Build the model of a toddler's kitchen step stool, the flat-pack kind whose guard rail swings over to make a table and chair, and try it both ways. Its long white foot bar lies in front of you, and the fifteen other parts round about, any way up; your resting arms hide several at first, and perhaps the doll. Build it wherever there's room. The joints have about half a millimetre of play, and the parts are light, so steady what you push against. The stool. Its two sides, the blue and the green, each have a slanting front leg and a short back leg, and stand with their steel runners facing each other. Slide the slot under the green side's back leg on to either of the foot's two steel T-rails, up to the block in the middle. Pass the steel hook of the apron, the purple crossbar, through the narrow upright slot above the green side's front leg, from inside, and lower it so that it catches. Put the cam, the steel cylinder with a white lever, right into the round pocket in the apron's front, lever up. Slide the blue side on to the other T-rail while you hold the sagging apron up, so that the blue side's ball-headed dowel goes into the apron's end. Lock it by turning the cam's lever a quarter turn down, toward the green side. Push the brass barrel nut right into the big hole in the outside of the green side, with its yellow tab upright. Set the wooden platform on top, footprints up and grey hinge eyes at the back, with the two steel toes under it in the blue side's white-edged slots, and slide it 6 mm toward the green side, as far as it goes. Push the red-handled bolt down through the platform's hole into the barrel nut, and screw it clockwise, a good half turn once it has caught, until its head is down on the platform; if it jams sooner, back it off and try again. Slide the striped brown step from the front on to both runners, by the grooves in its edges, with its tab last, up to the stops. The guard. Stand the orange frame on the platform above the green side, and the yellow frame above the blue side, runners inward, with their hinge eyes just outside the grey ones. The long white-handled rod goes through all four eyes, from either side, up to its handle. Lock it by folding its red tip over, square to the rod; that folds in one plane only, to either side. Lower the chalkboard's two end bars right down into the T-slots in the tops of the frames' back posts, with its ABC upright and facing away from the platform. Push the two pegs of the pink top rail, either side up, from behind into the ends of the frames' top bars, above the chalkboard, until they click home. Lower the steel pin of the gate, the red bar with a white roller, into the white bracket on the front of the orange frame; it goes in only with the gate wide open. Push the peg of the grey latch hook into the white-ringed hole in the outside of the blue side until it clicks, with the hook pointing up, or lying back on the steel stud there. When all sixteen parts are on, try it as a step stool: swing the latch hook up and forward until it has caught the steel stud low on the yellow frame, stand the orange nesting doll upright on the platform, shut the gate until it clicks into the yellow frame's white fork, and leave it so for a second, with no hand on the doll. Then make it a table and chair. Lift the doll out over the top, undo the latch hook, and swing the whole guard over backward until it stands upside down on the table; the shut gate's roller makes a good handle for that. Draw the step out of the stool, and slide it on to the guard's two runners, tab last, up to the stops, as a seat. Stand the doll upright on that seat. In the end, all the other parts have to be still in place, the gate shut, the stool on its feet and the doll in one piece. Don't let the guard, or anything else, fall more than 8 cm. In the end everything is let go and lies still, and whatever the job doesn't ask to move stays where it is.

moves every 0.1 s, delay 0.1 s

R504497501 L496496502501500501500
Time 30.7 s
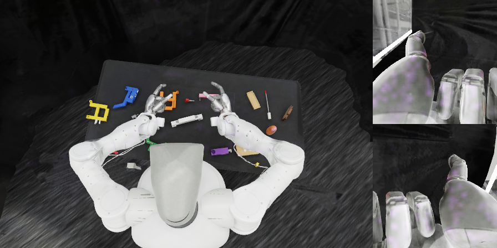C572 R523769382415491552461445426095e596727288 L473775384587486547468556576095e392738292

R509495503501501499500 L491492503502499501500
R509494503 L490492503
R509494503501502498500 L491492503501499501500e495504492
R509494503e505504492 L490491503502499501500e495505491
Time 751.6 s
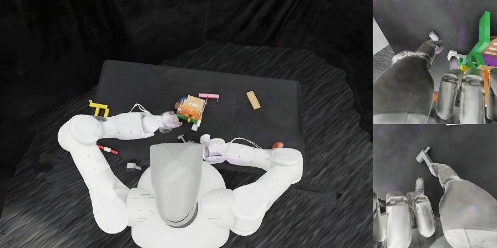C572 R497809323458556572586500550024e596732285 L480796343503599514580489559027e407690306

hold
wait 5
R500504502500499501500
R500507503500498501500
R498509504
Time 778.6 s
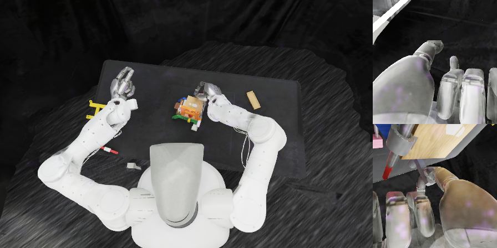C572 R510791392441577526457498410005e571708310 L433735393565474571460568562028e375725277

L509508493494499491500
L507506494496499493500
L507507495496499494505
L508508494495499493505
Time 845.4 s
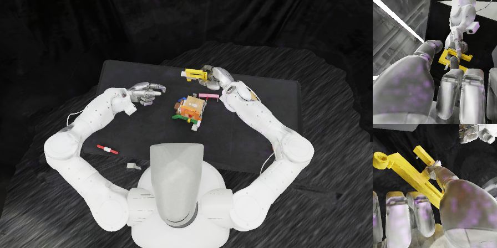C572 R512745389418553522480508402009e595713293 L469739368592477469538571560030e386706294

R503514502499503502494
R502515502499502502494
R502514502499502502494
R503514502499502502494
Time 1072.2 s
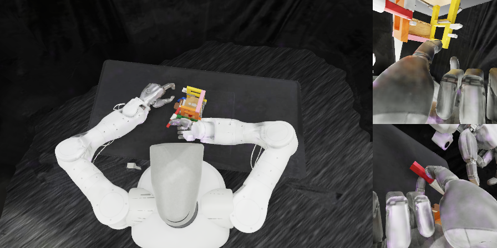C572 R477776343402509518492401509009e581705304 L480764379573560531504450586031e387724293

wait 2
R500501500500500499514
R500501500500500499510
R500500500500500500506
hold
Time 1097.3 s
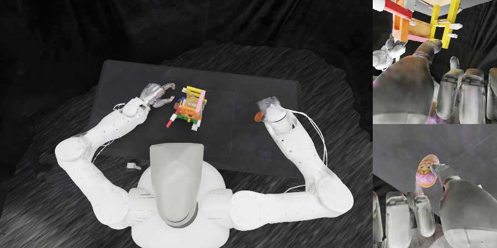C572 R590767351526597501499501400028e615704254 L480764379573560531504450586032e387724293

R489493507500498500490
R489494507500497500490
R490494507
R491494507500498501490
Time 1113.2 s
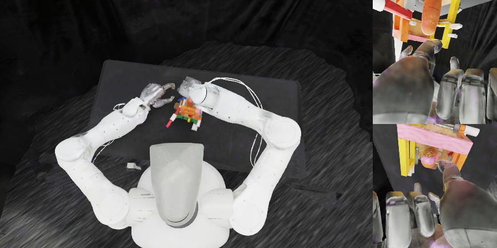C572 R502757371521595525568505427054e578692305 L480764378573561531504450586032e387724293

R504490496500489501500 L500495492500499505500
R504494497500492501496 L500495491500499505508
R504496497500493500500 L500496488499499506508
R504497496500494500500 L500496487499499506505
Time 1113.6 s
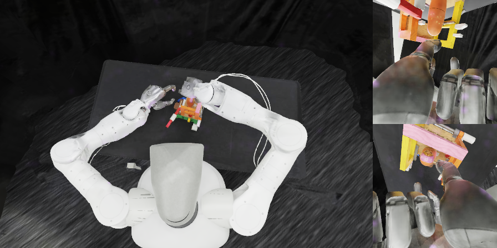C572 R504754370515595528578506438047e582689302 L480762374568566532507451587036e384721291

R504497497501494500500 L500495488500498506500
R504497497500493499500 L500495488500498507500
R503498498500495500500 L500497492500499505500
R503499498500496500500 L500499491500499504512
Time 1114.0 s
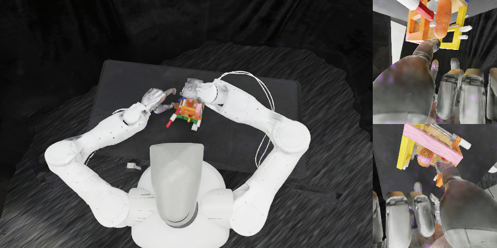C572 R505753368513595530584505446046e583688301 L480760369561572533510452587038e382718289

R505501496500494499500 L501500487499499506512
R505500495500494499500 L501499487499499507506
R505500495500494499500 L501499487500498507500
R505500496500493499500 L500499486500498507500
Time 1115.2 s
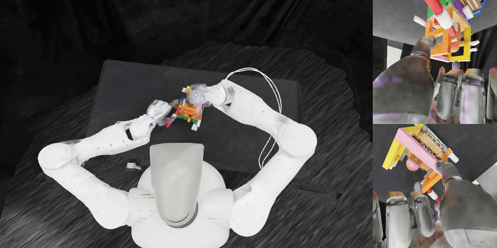C572 R511755363510594533594501467046e587686297 L481762353538586534517457589056e379713286

R501500499500498500500 L501504491500500505500
R501501499 L501504492500500504500
L501504493500499504500
R501501499500499499500 L501504493500499503500
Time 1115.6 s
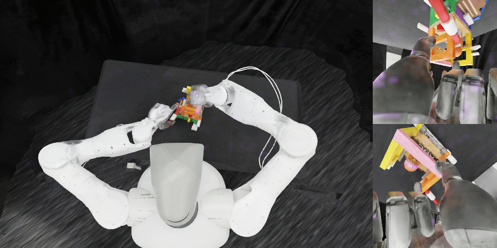C572 R512755363510594533595501469046e586684297 L481763349532588534519459589056e380713287

Re495492500 L501503494500500503500
R501501500e495490499 L500503495499499503500
L500502495500499502500e498528492
R500500500500499500500 L500504495500499502500
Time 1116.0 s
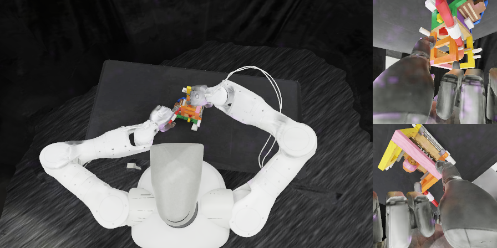C572 R513756362510594533595500470046e585681297 L482764347528590535520459589056e380716286

L499506495e501532490
R500500499 L500503496499499502500
L500503496
Re495491499 L501502497
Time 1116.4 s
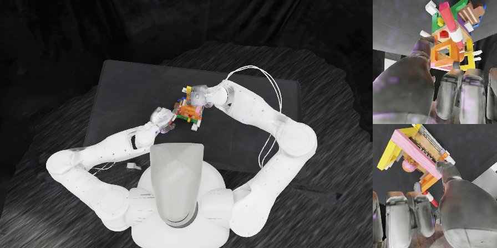C572 R513756362510594532596500471046e585681297 L482765346525591534520460590056e380729282

Re494490499 L500502498500500501500
L500502497
L501502497500500502500e504518494
L501503497e505520494
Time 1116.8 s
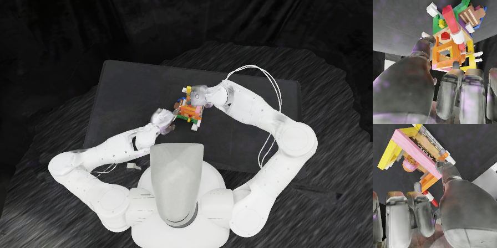C572 R513756362510594533596500471046e584679297 L482766345523591534521461590056e380732281

L501504496499500501500
Re494491499 L500502497
Re494491499 L500502497500499502500e504514495
L500502497e506518494
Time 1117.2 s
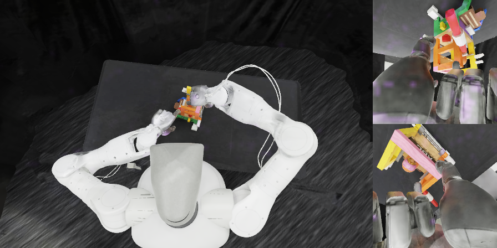C572 R513756362510594533596500471046e583678296 L482767343521591534521461590056e381737279

L501503497
hold
hold
hold
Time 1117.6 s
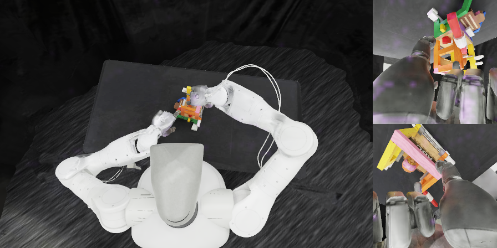C572 R513756362510594533596500471046e583677296 L482768343520592534521462590056e382741278

hold
hold
hold
R501505501
R501509502
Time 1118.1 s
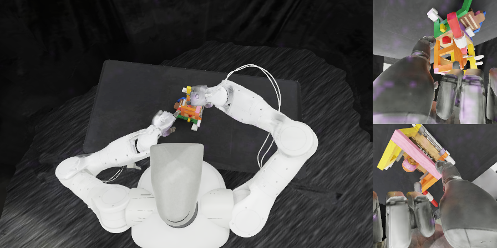C572 R513756362510594533596500471046e582677297 L482768343520592534521462590056e382741278

R501507502
R500506501
R501508501
R501508502e493497503
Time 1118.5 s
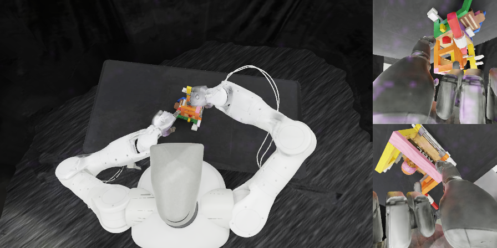C572 R513759363510594533596500471046e582678298 L482768343520592534521462590056e382741278

R501507502e492496503
R500505502
R500505501
R500505501
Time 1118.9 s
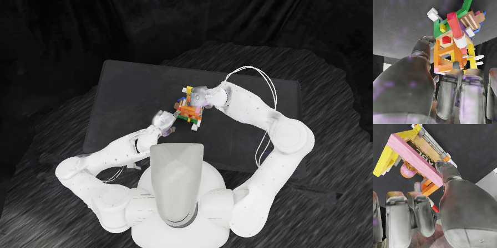C572 R513762363510594533596500471046e580678298 L482768343520592534521462590056e382741278

R501504501
R501504500500499500495
R500504501500499500495
R500504501e494496502
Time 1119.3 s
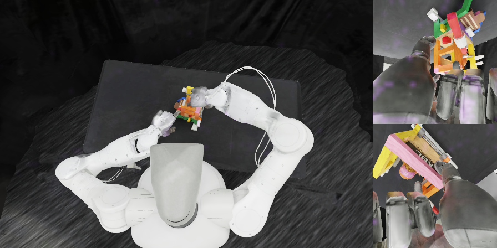C572 R513763364510594533596500471042e579678299 L482768343520592534521462590056e382741278

R501504500e494495501
R500503501
R500503501
R500504500
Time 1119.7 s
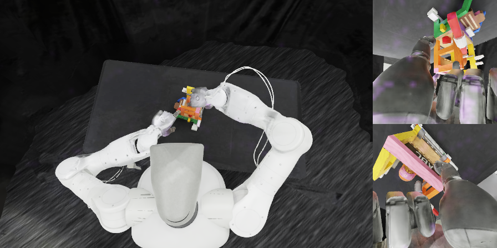C572 R513765364510594533596500471041e578677300 L482768343520592534521462590056e382741278

R501503500
R500503500500500500493
R499503500500500500493
R499503499500500500490
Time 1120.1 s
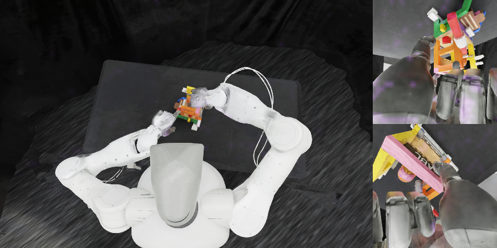C572 R513766364509594533596500471035e577678300 L482768343520592534521462590056e382741278

R499502499500500500494e495496501
R500502499500500500495e495495500
R500501499
R500501499500500500477
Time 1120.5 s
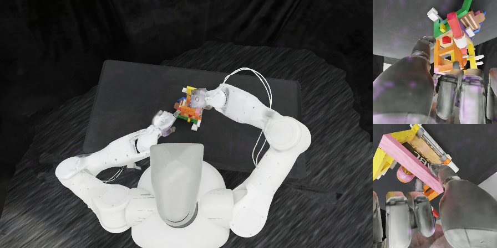C572 R513767364509594533596500471024e576677300 L482768343520592534521462590056e382741278

R500500500500500500478
R500500500500500499486
R500500500500500499486
R500500500500500500486
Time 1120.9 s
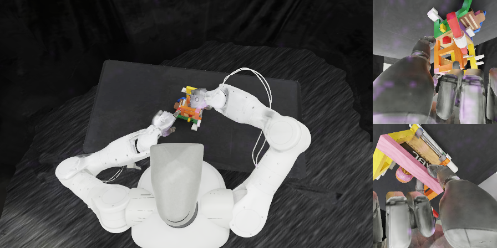C572 R513767364510594533596500471017e576677300 L482768343520592534521462590056e382741278

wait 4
L500504503
L501509507
L500511508
L500511508
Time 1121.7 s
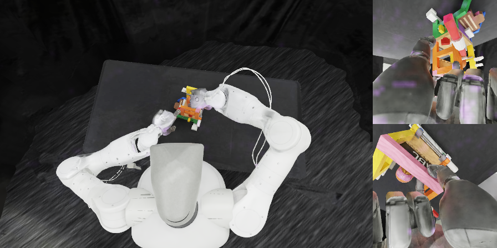C572 R513767364510594533596500471017e576677300 L482770345520592534521462590056e383742278

L500510508e506513496
L496506507e504512493
L493504505
L489502506
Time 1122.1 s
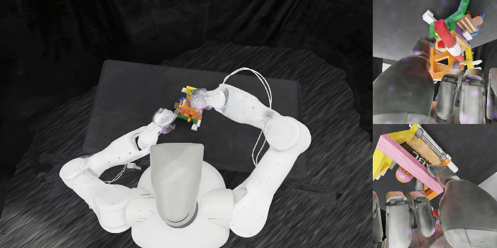C572 R513767364510594533596500471017e576677300 L481773348521592534521462590056e384745277

L487500506
L487500506
L488500507e497502493
L488500508e498503493
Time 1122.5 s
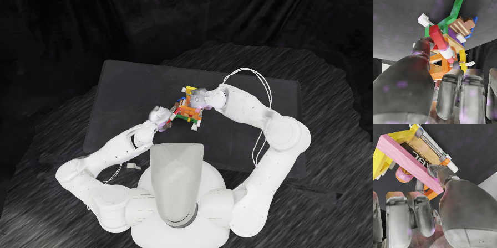C572 R513767364510594533596500471017e576677300 L476773351520592534521462590056e382743275

L488502507
L488500509
L490500510
L490500510
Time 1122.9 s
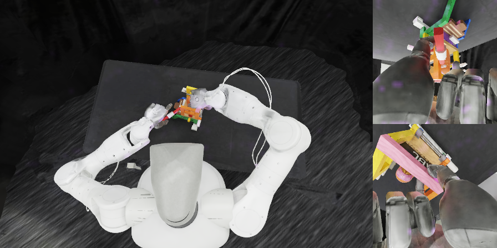C572 R513767364510594533596500471017e576677300 L472774354520592534521462590056e381743273

L491500511
L492499512
L492499512
L493499512
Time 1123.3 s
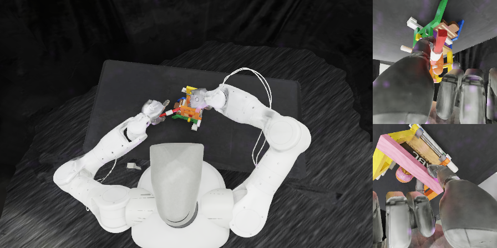C572 R513767364510594533596500471017e576677300 L468774359520592534521462590056e381742274

L495500513
L496500513
L496499514
L497499514
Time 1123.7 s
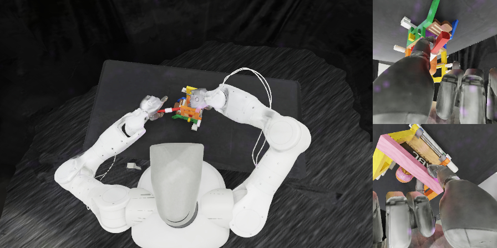C572 R513767364510594533596500471017e576677300 L466774365520592534521462590056e382742276

L498499514
L499499514
L500500514
L501500514
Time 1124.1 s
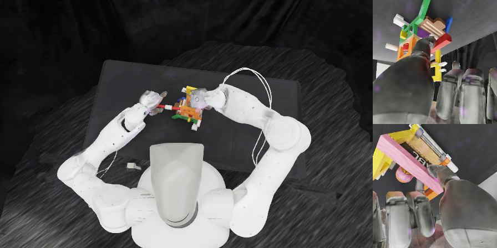C572 R513767364510594533596500471017e576677300 L465774371520592534521462590056e384743279

L502500513
L503500513
L503500514
L505499513
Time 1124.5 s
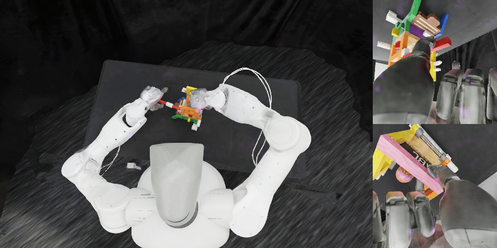C572 R513767364510594533596500471017e576677300 L466774376520592534521462590056e387744283

L506499512
L506500513
L507500512
L509499511
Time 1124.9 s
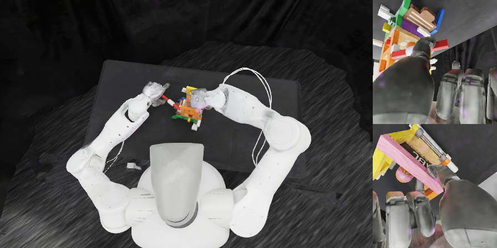C572 R513767364510594533596500471017e576677300 L469774382520592534521462590056e391745287

L509500511
L509500511
L510500510
L511499509
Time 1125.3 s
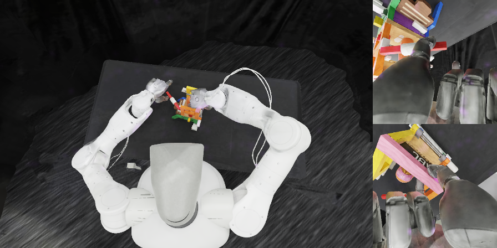C572 R513767364510594533596500471017e576677300 L472774387520592534521462590056e396745291

L511499508
L512500507
L512500507
L512500506
